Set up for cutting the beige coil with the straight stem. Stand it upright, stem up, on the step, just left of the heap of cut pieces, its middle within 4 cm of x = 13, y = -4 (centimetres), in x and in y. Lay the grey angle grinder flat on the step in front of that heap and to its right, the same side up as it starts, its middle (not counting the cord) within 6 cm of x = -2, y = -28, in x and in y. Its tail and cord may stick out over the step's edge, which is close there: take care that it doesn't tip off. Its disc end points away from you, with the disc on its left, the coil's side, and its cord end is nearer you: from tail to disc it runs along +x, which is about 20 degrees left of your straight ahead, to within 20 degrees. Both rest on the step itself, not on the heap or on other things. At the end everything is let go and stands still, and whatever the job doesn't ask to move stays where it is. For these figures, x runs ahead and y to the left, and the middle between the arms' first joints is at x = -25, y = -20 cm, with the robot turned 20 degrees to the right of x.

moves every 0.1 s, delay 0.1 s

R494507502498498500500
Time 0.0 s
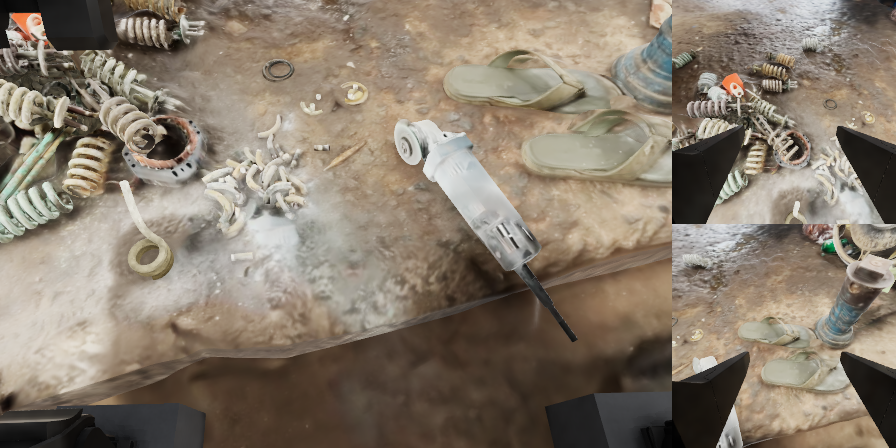C561 R590567342499565576600500502086 L433565339496562578600502504086

R477525507491493500500
R455550510483487499500
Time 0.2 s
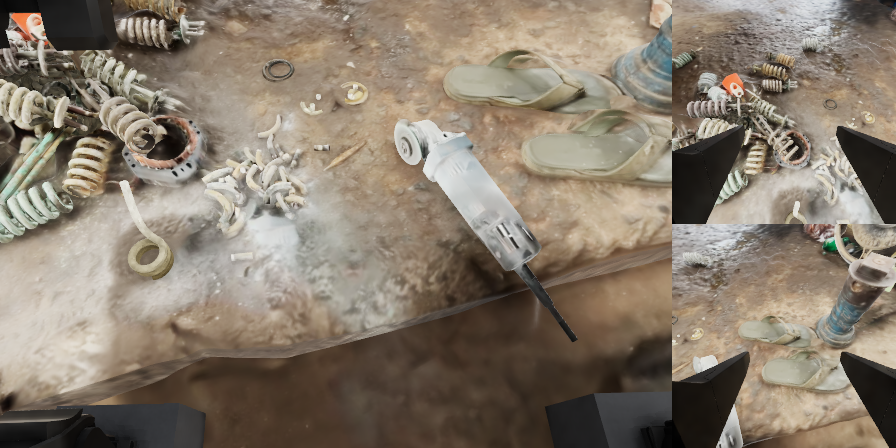C561 R588569342497567574600500504086 L433565339496562578600502504086

R437569507477483498500
R428580496474480495500
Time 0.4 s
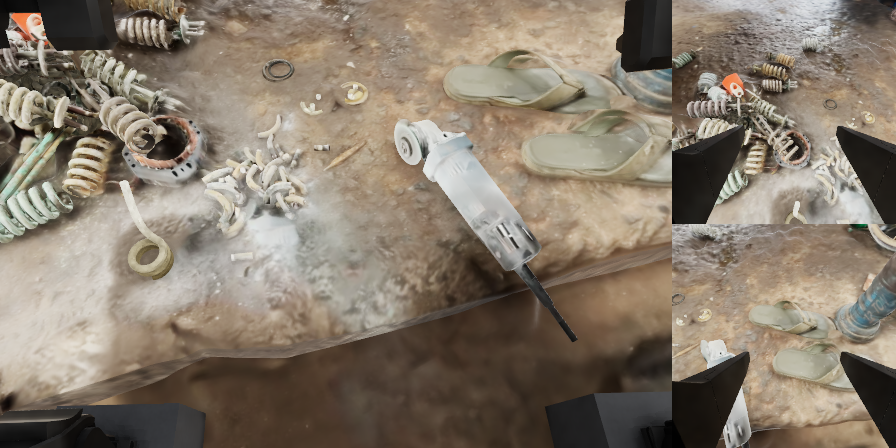C561 R581576344492573567599500511086 L433565339496562578600502504086

R428582484473479493500
R436575474476481492500
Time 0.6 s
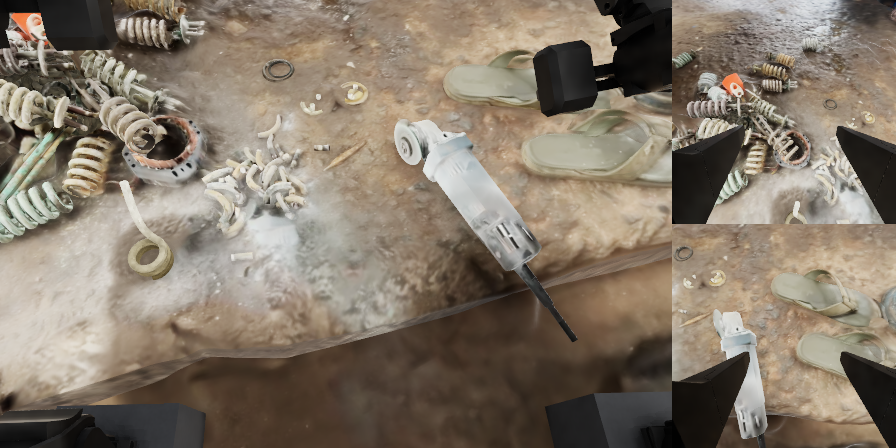C561 R563596342486587547596500529086 L433565339496562578600502504086

R452560472481485492500
R471537479488490494500
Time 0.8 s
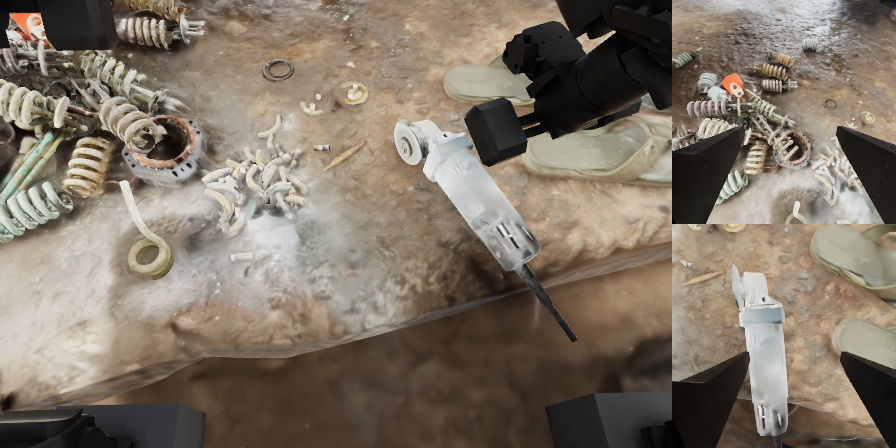C561 R554608338485593534592501538086 L433565339496562578600502504086

R489515491495496497500
R498502499
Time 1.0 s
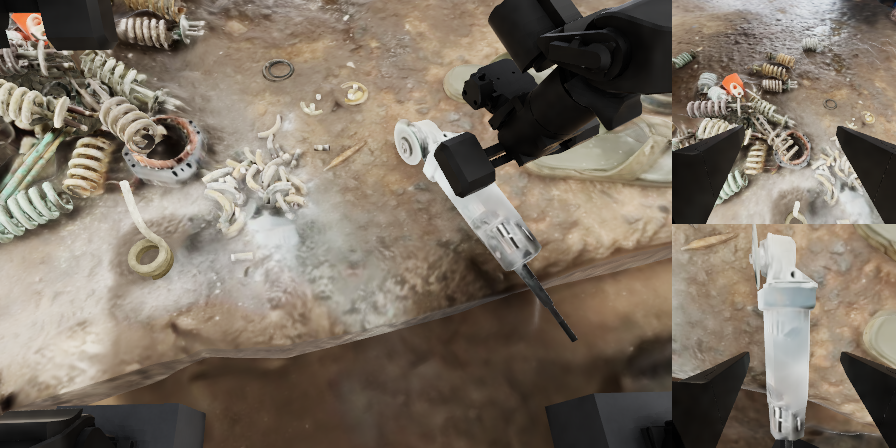C561 R547617332488597523589500546086 L433565339496562578600502504086

hold
hold
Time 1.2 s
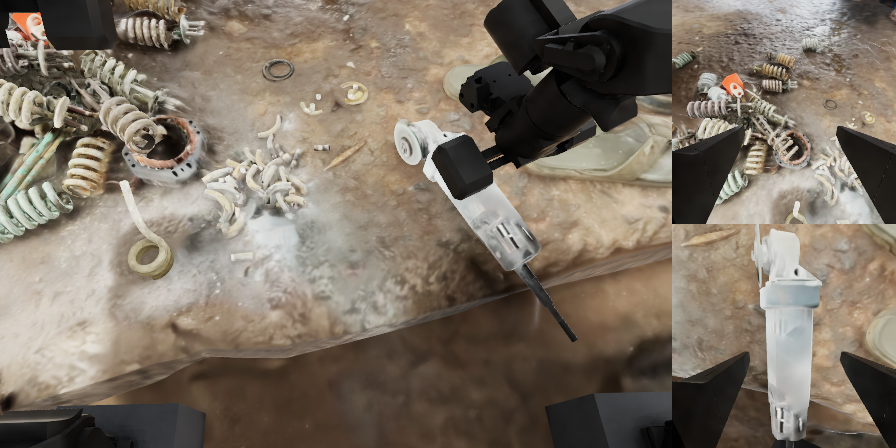C561 R547617332488597522589500546086 L433565339496562578600502504086

hold
L501506499497500500500
L503523496489501499500
L506542490479502499500
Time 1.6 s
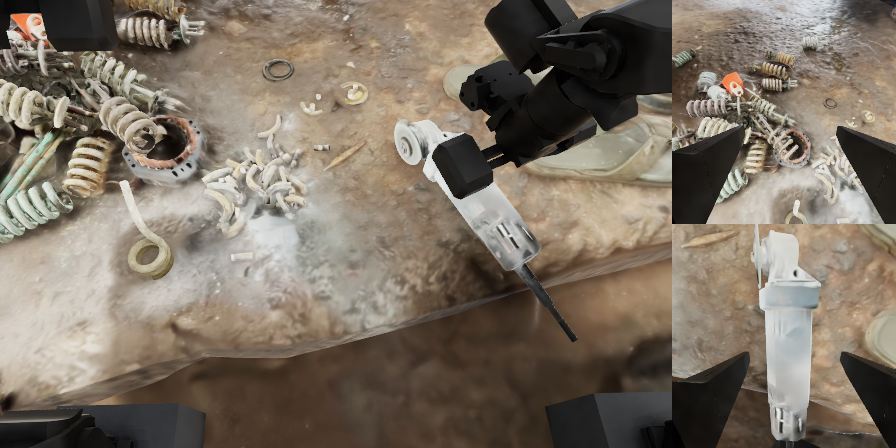C561 R547617332488597522589500546086 L434567339496565576600502504086

L509556481471503498500
L511559473466503498500
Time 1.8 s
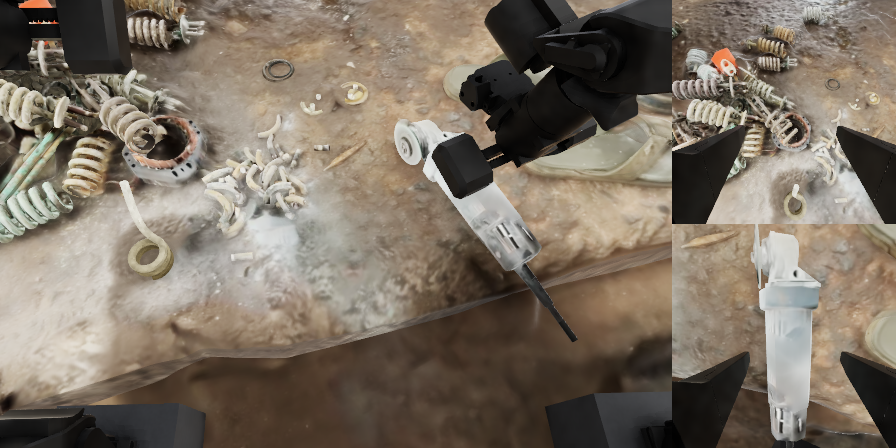C561 R547617332488597522589500546086 L435576337498576565600501502086

L510555467465503498500
L509545465468502499500
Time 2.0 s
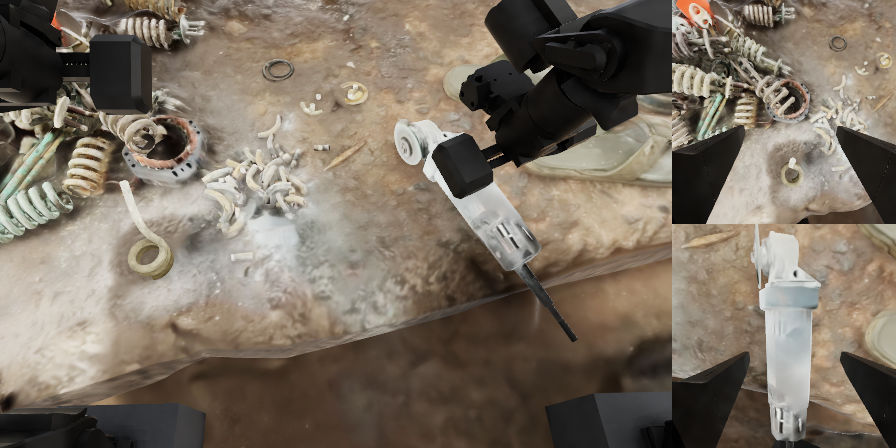C561 R547617333488597522589500546086 L437588331500590544600500500086

L506531470474502499500
L504518480483501500500
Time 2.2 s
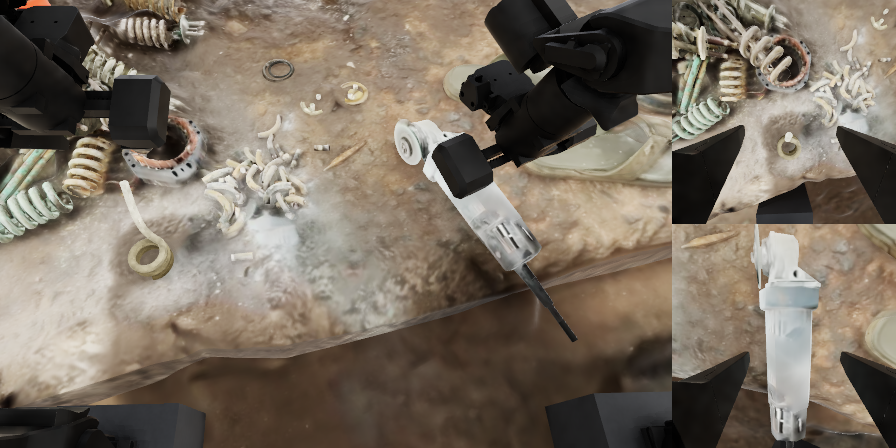C561 R547617333488597522589500546086 L439596324501597525600499498086

L502507492493501500500
L500502499
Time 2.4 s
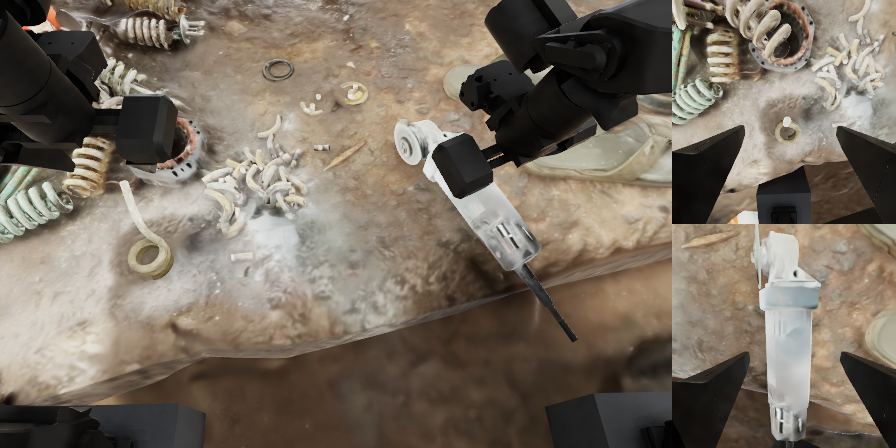C561 R547617333488597522589500546086 L439599320501599515600499498086

hold
hold
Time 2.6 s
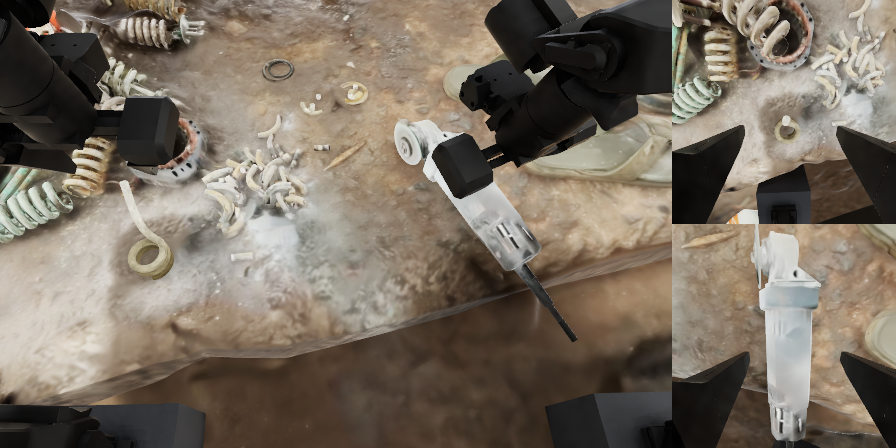C561 R547617333488597522589500546086 L439599320501599514600499498086

hold
hold
R499507500500500500493 L500506499500500500460
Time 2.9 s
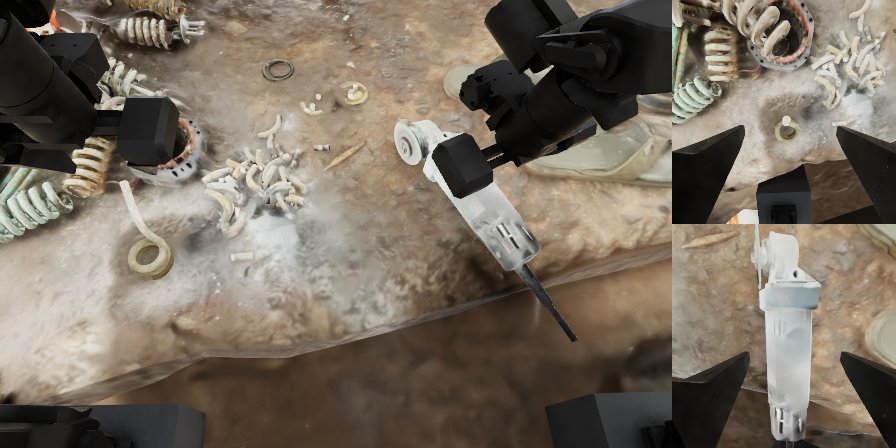C561 R547617333488597522589500546086 L439599320501599514600499498086

R498512500500500500493 L500511499500500500460
R499515500 L499515499500500500466
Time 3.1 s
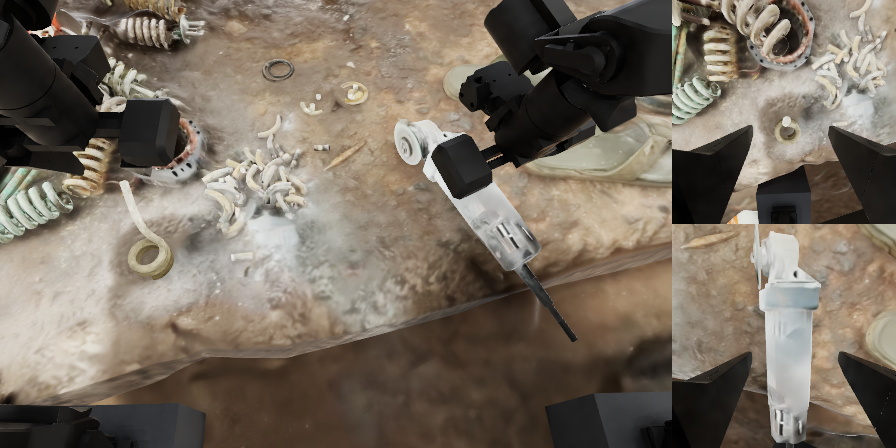C561 R547617333488597523589500546081 L439600320501599514600499498071

R498514500 L499515499500500500487
R498515501 L499516499500500500506
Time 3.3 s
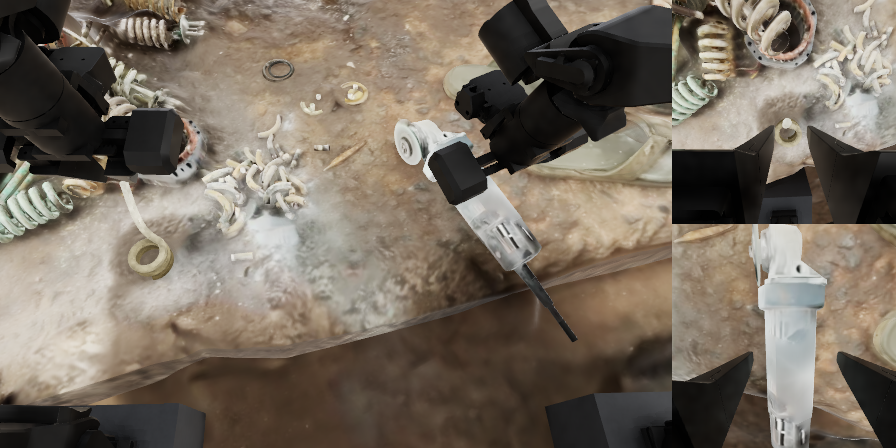C561 R546621333488597523589501546079 L439604320501599514600499498033

R499515501 L500515499
R499515500 L499515499
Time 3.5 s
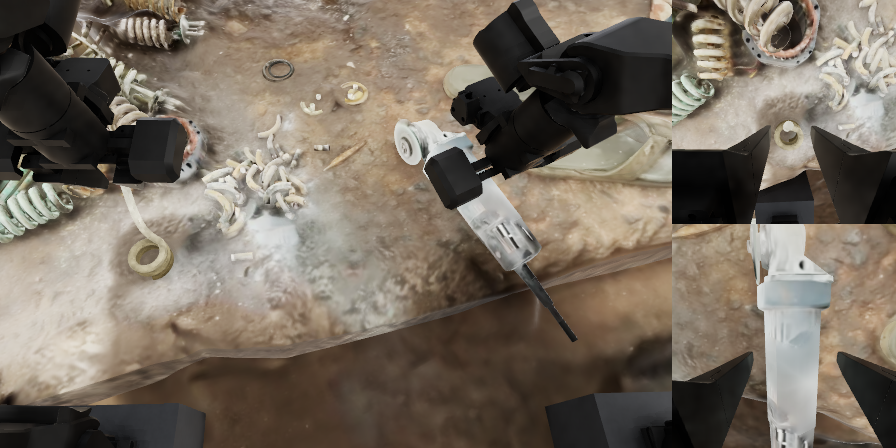C561 R546623333488597523589501546079 L439606320501599514600499498037

R499515501 L500515499
R499510501 L499510499
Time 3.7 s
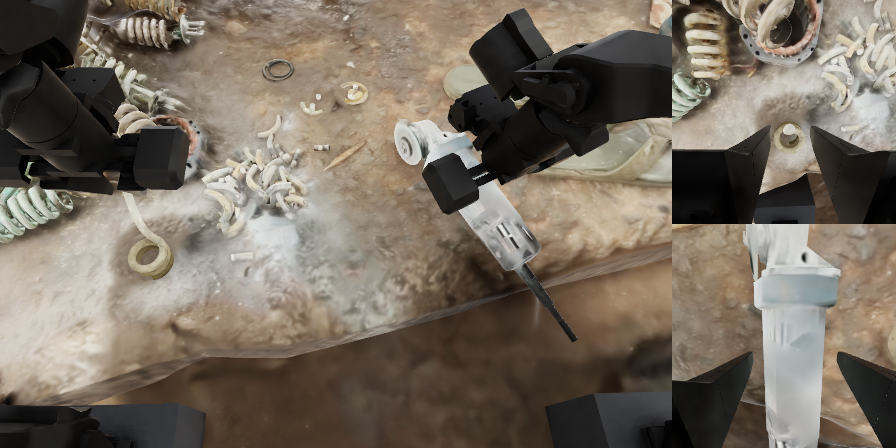C561 R545627333488597523589501546079 L439610320501599514600499498036

R499508500 L499508499
R499509500 L500509499
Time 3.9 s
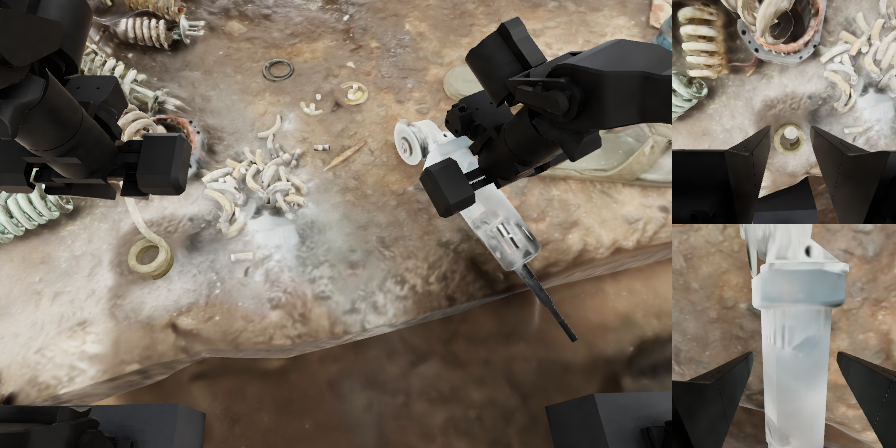C561 R545628333488597523589501546079 L439612320501599514600499498036

R499509500 L500508499
R500506500 L500505499
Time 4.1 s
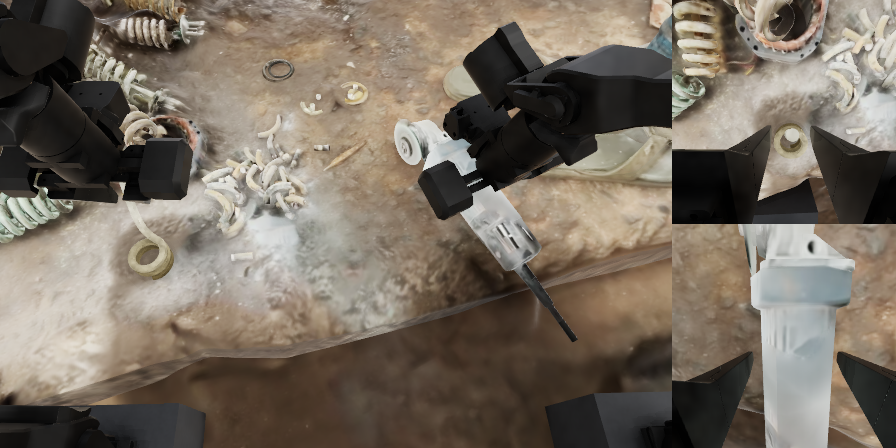C561 R545630333488597523589501546079 L439613319501599514600499498036

R500503500500499500460 L499503499500499499465
R500502499500499500460 L500502500500500499465
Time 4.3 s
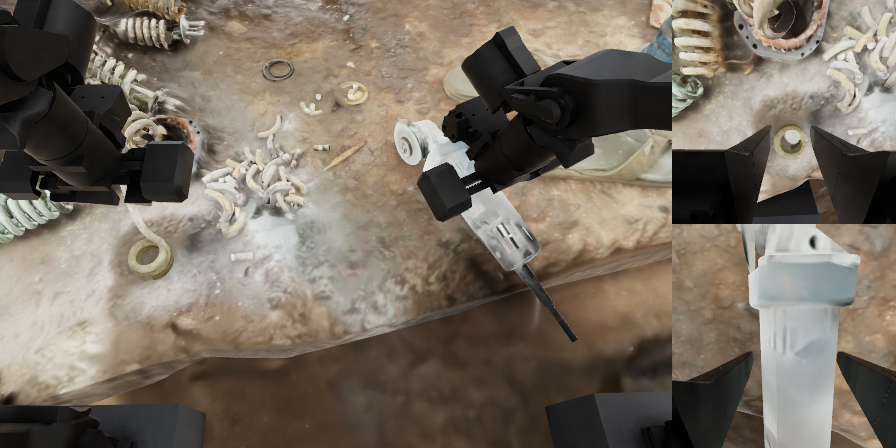C561 R545631333488597523589501546072 L439614319501599514600499498028

R501500500500500500460 L500500500500500500480
R501501499500500500460 L500500500500500500495
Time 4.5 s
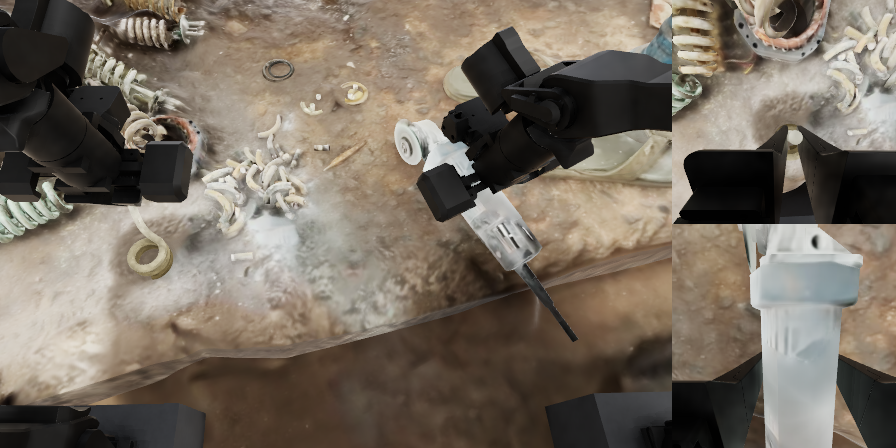C561 R545631333487597523589501546055 L439615319502599514600498498006

R501501500500500500460 L500500500500500500495
R501501500500500500460 L500500499500500500495
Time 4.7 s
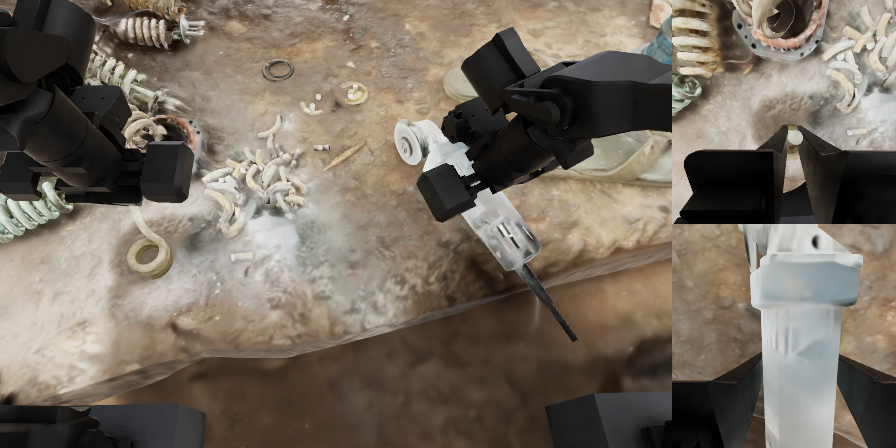C561 R545631333487597523589501546054 L439614319502599514600498498006

R501495500 L500495500
R500488500 L500490500
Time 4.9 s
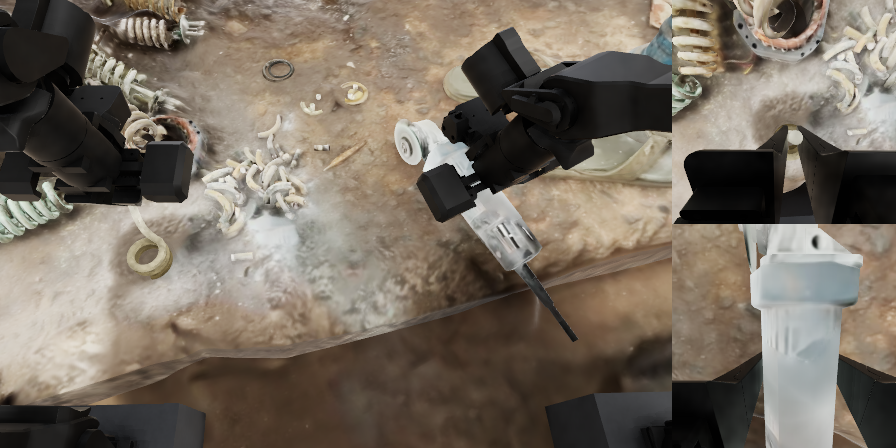C561 R545631333487597523589501546054 L439614319502599514600498498006

R500484500 L500487501
R498480503 L500486500
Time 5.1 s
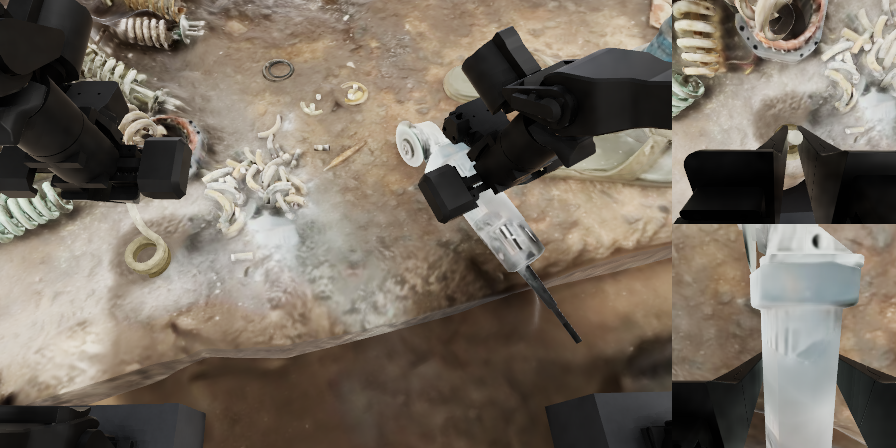C561 R546631332489597520588501547054 L439612319502599514600498498006

R497478504 L500487500
R497477504 L500487500
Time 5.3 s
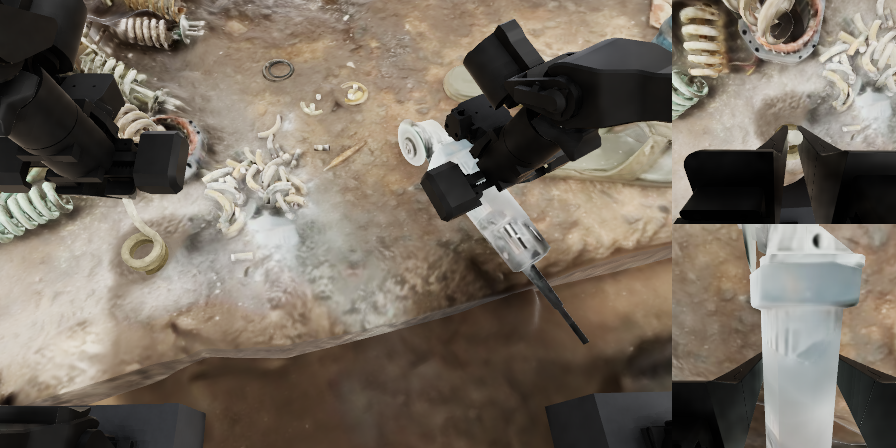C561 R546628332489597520588500547054 L439610319502599514600498498006

R498478504 L500487501
R498484504 L500492500
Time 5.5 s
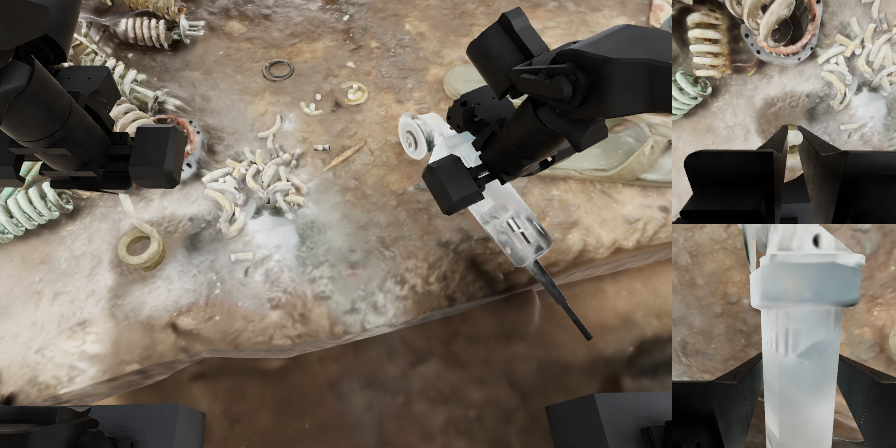C561 R546625332489597520588500547054 L439607319502599514600498498006

R497489504 L500497500
R498493503
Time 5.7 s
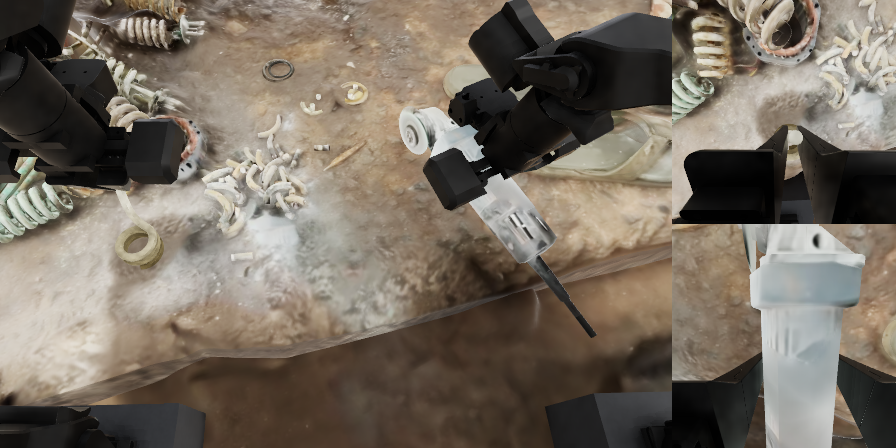C561 R546623332489597520589500547054 L439606319502599514600498498006

R498494503
R498494503
R497493503
R498495502
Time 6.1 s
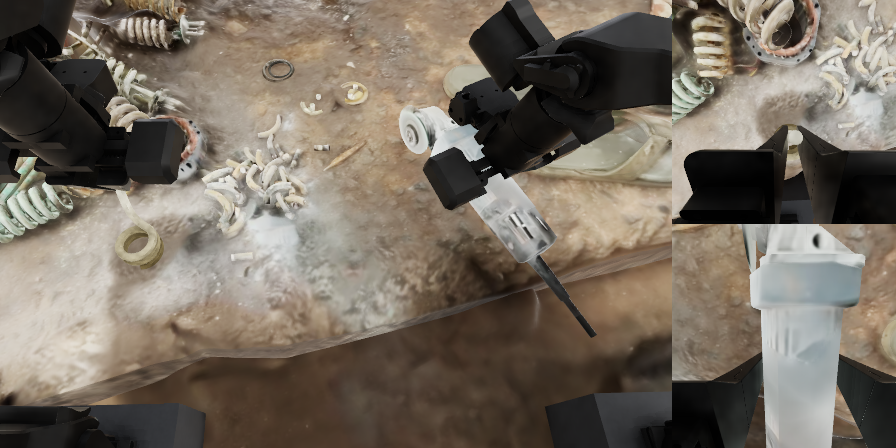C561 R545623332489597520589500546054 L439606319502599514600498498006

R499497501
hold
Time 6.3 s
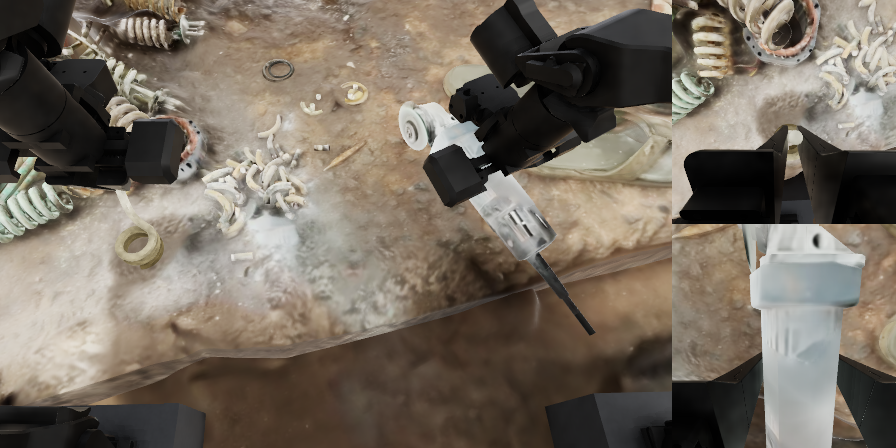C561 R545622333488597521589501547054 L439606319502599514600498498006

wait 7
R496500498
R484500492499502500490
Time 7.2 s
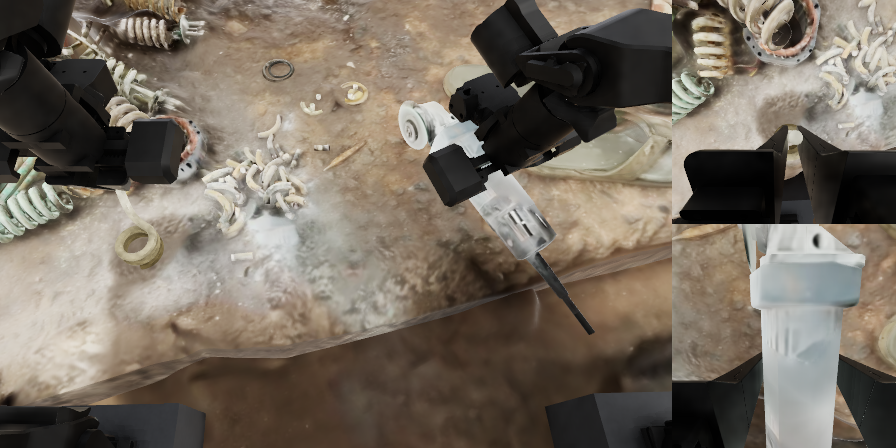C561 R545622333488597522588500547054 L439606319502599514600498498006

R470500484498504499490
R458500476499505500490
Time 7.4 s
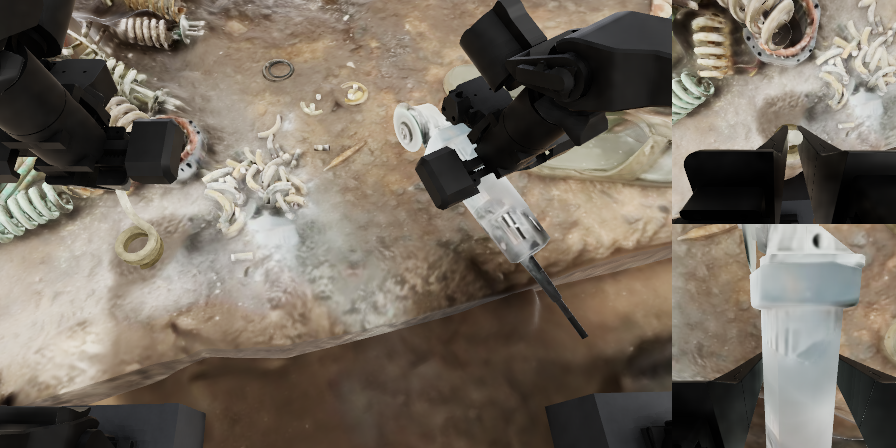C561 R541622331489597522589500545054 L439606319502599514600498498006

R453500469500506500490
R453500465500506500490
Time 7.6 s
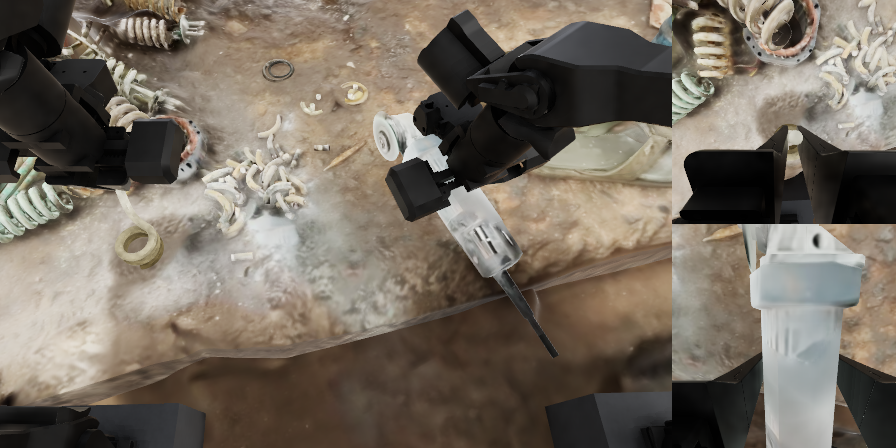C561 R535622327490597521590500543054 L439606319502599514600498498006

R459500466500506500490
R467500471501505500490
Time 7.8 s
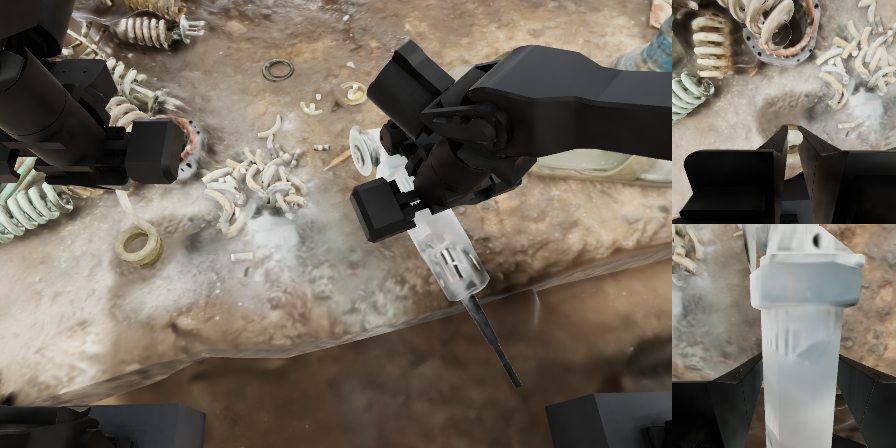C561 R523622319492597522592499538054 L439606319502599514600498498006

R481500482501503500490
R493500493
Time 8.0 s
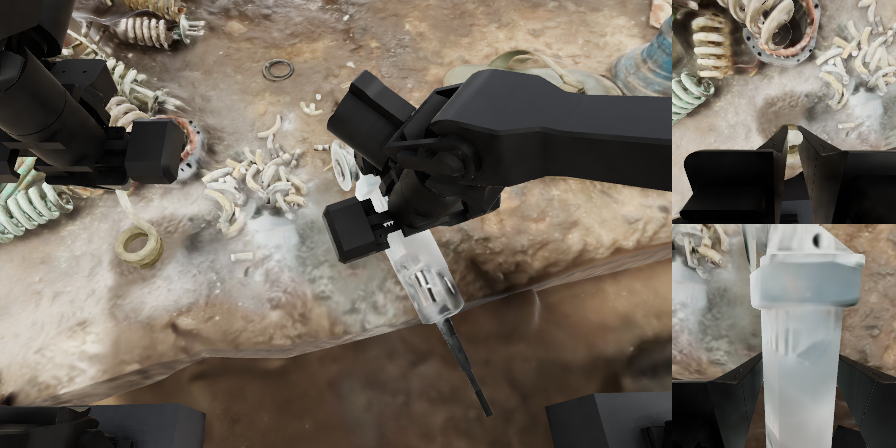C561 R517622313493597523593499535054 L439606319502599514600498498006

hold
hold
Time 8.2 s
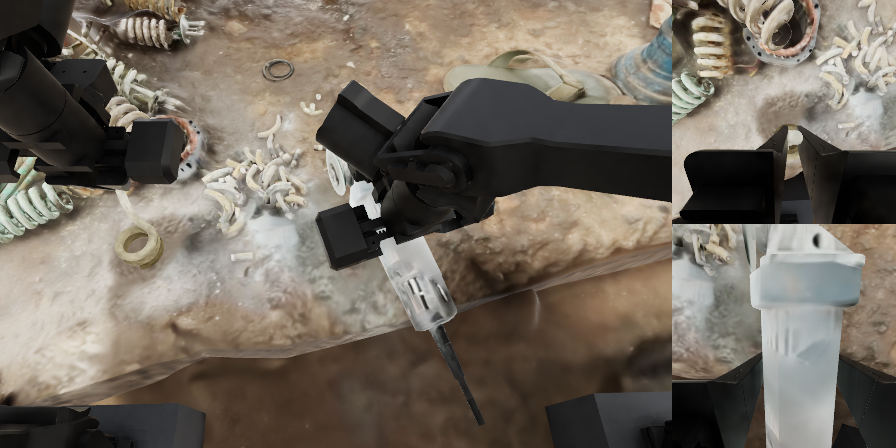C561 R516622312493597523594499535054 L439606319502599514600498498006

hold
hold
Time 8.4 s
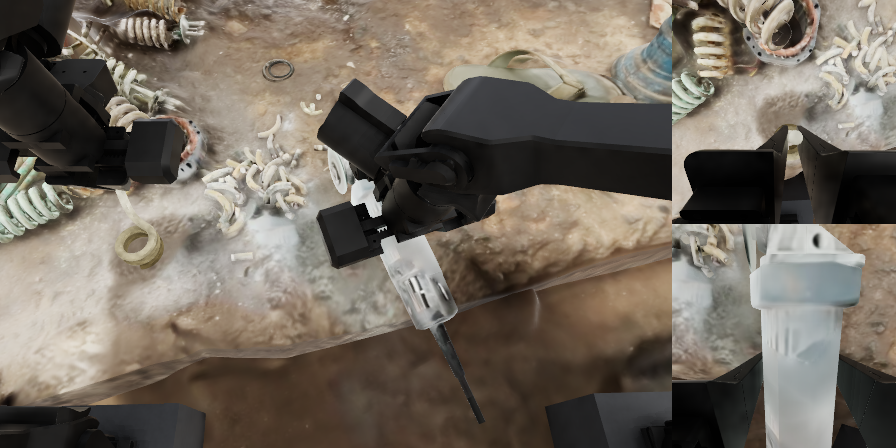C561 R516622313493597524594498535054 L439606319502599514600498498006

hold
R500503500 L502499506
R500506500 L503499512
R500508500 L505500515
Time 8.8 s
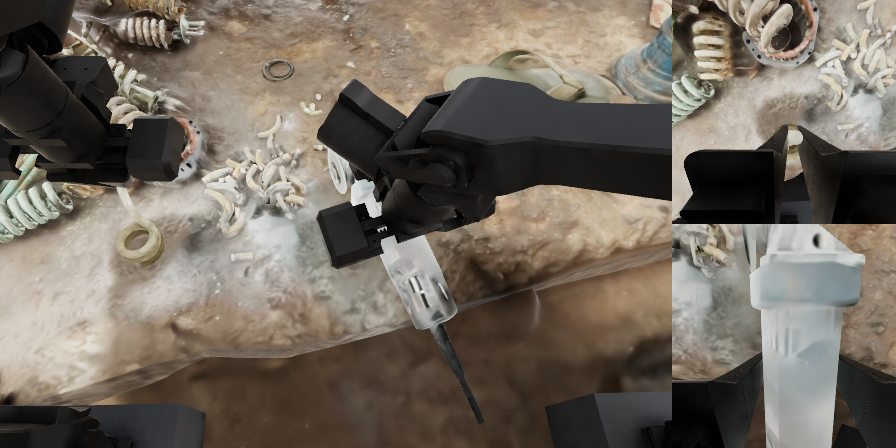C561 R516622313493597524594498535054 L439606320502599515600498498006

R501508499 L504501512
R500507500 L504503511
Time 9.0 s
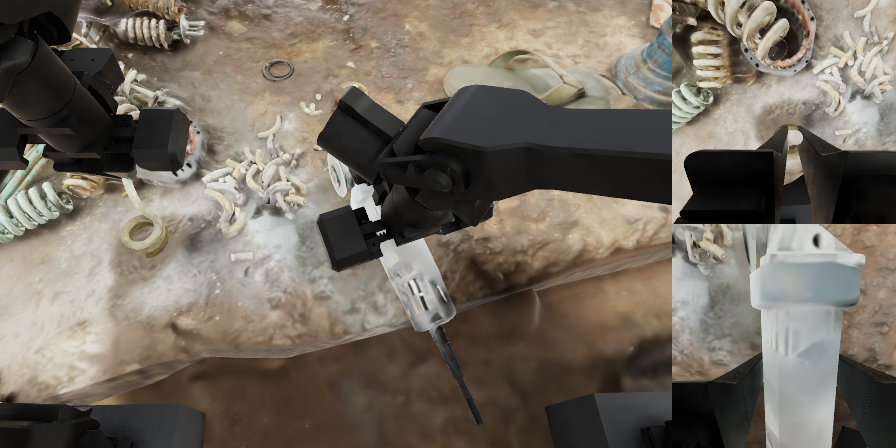C561 R516624312493597524594498535054 L440606324502599515600498497006

R501508499 L504505512
R501509499 L504506513
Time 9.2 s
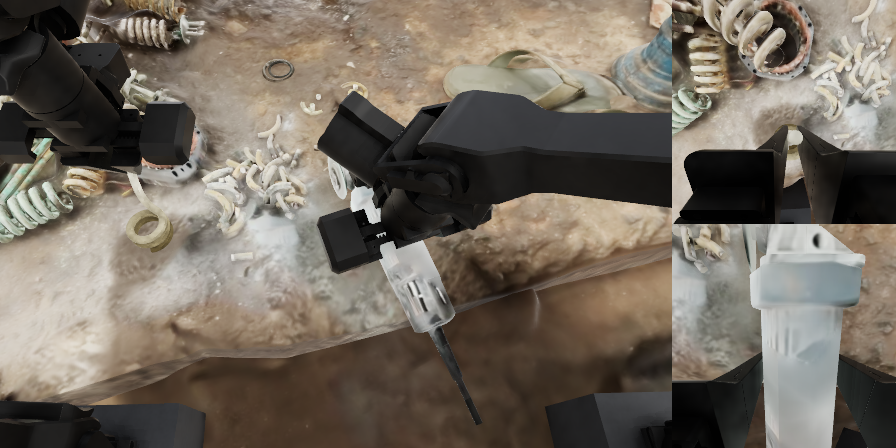C561 R516625312493597524594498535054 L441606325502599514600498497006

R501508499 L503504511
R500508500 L502508507
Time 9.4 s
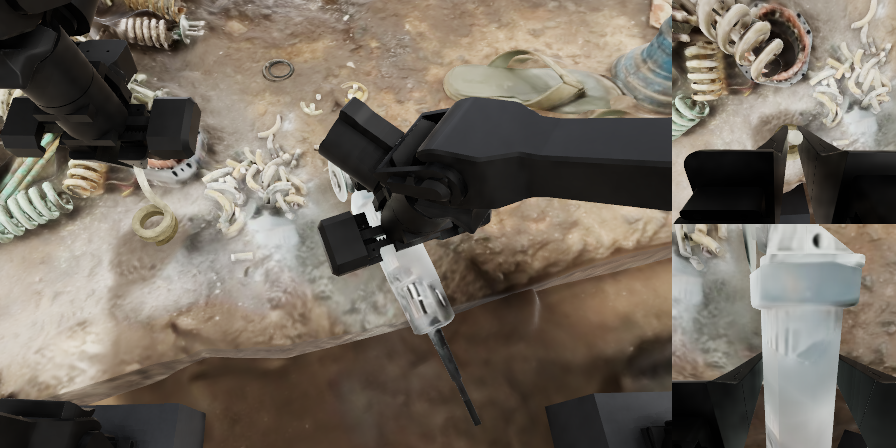C561 R517627312493597524594498535054 L442607328502599514600498497006

R499507500 L501513504
R501510499 L501516502
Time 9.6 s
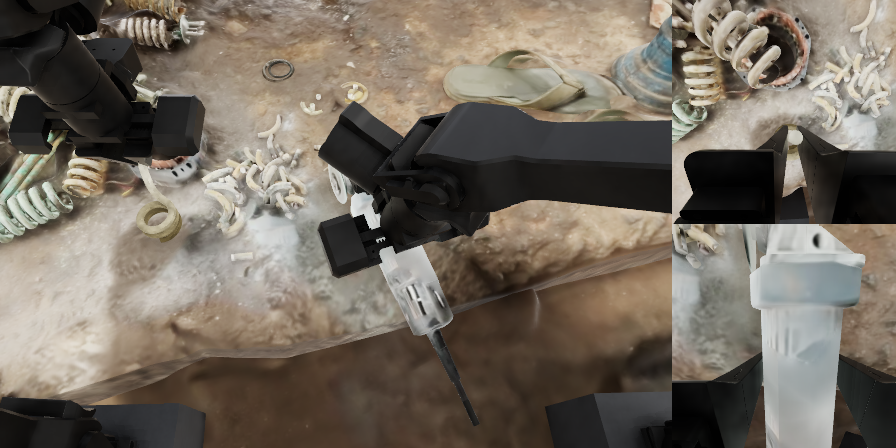C561 R517628312493597524594498535054 L442609330502599515600498497006

R501508499 L501512502
R501507500 L500509501
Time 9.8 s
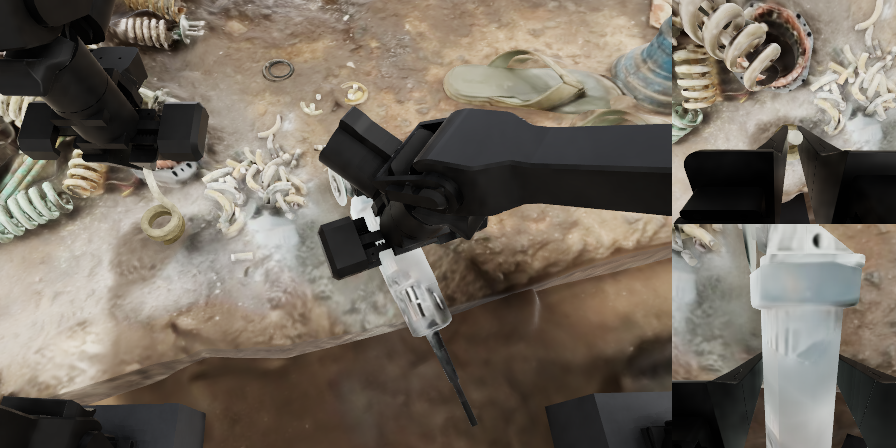C561 R517629312493597524594498535054 L442611330502599515600498497006

R500506500 L500507500
R501505500 L500506499
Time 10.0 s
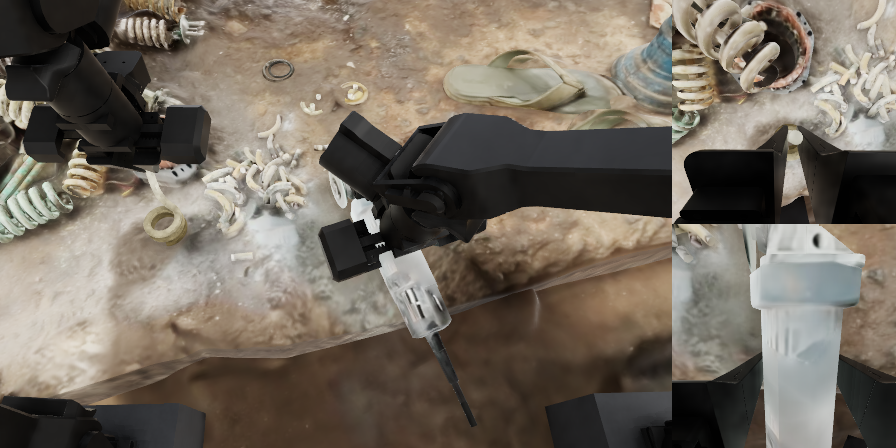C561 R517631312493597524594498535054 L442613330502599515600498497006

R500503500 L500504499
R500503499500500500532 L500502500500500500528
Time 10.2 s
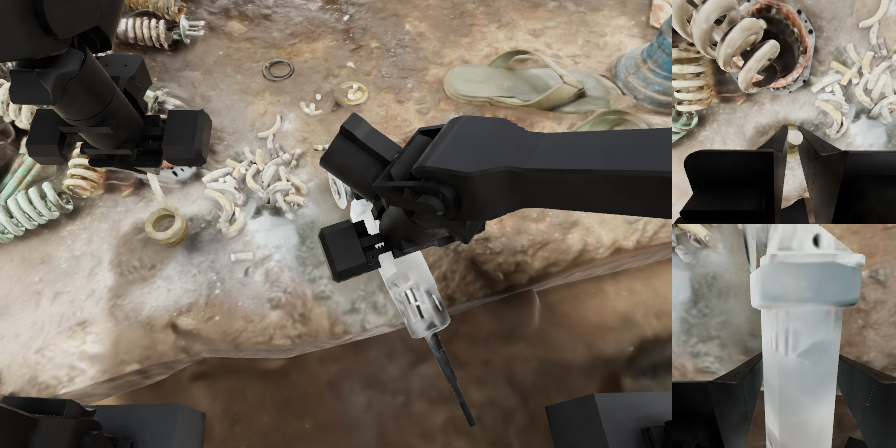C561 R517631312493597524594498535054 L442614331502599515600498497006

R501503499500500500532 L500501500500500500528
R501503500500501499531 L500501499499500500523
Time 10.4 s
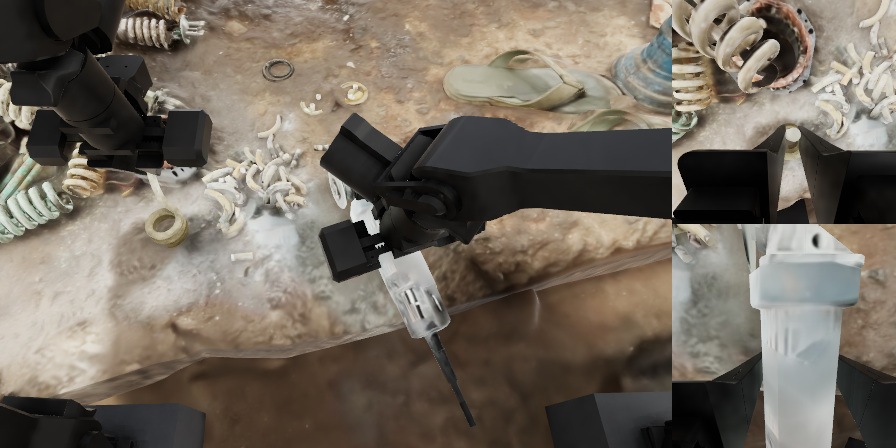C561 R516630313492596525594499535065 L442614331502599515600498497021

R503506498499500498510
R503506498
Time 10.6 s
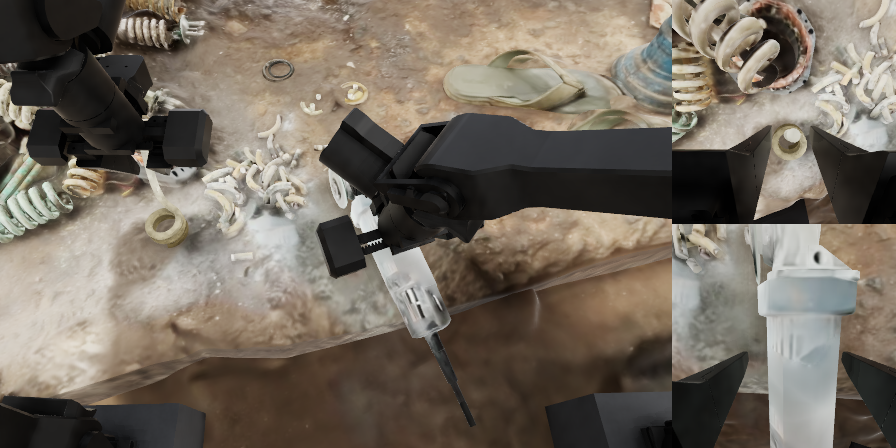C561 R516630313491596526594499535088 L442614330502599514600498497034

R503505498
R501503498
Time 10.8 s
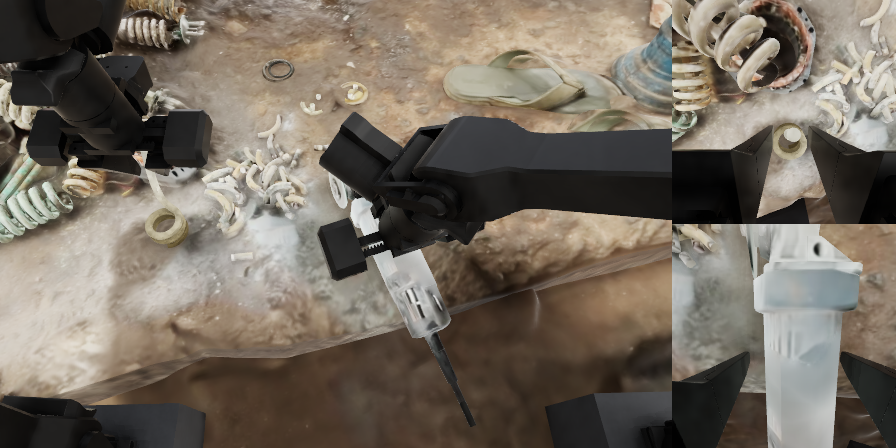C561 R516631313492596526594498535085 L442614330502599514600498497032

R502502499
hold
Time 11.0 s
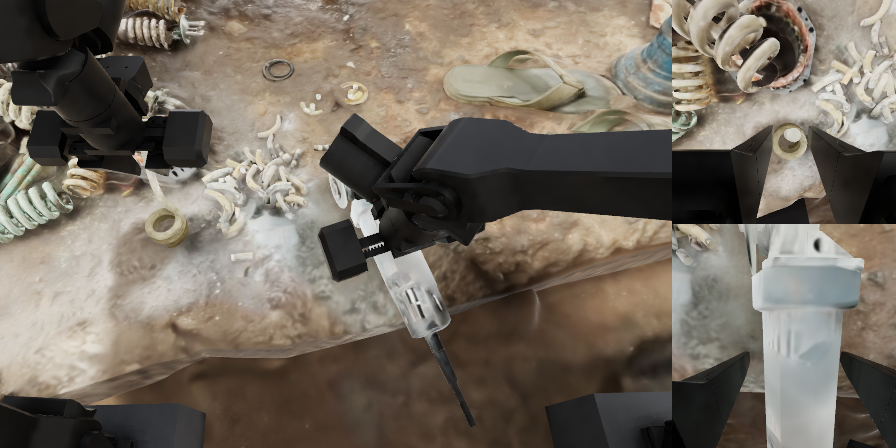C561 R517631313492596525594498535085 L442615330502599514600498497032

R499494500 L500494501500500500528
R500488500 L501488501500500500528
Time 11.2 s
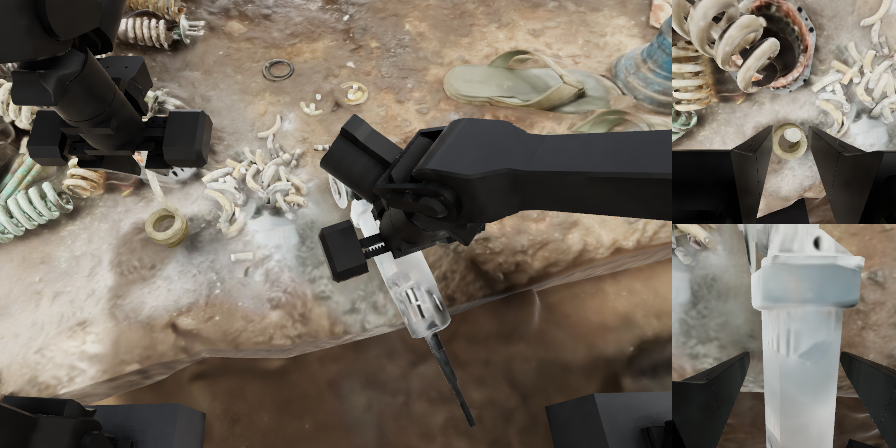C561 R517631313493596525594498535085 L442615330502599514600498497032

R499484500 L500484500501500500514
R500485500 L500484500
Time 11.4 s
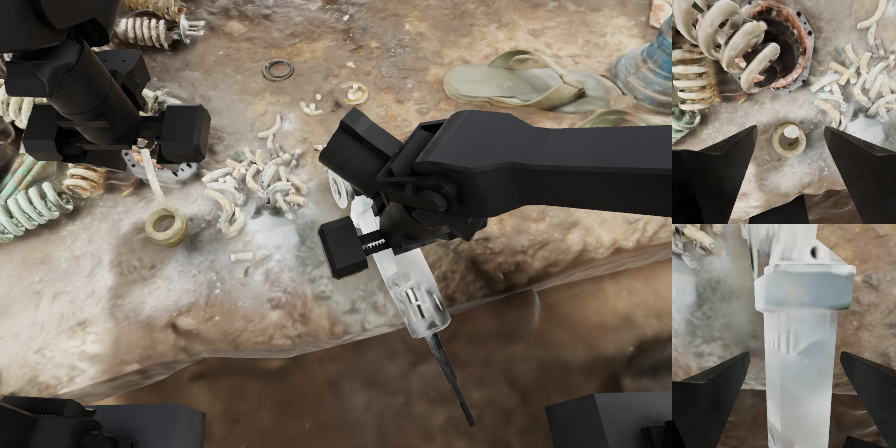C561 R516628313493597525594498535085 L442612330502599514600498497062

R500484500 L500484500
R500484500 L500485500
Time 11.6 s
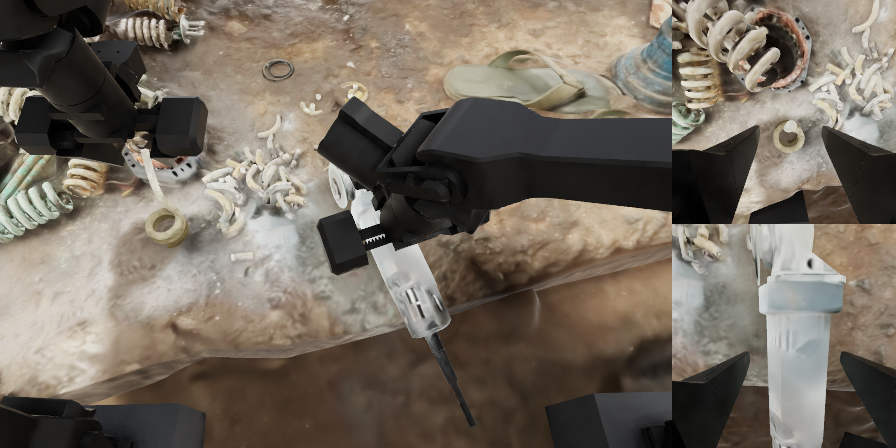C561 R516625313493597525594498535085 L442609330502599514600498497058

R500484500 L500485500
R500485500 L500484500
